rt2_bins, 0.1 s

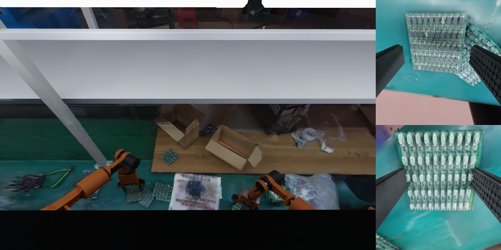R 296 -290 24, 0 1 -100, 53 85 1, 69. L 376 297 51, -14 3 -99, 13 -99 -5, 72. Base. Camera 56 1 1055, 61 0 -79, 0 -100 0

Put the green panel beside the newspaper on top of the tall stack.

0 129 122 140 128 128 128 56 128 128 128 128 128 128 1 128 128 128
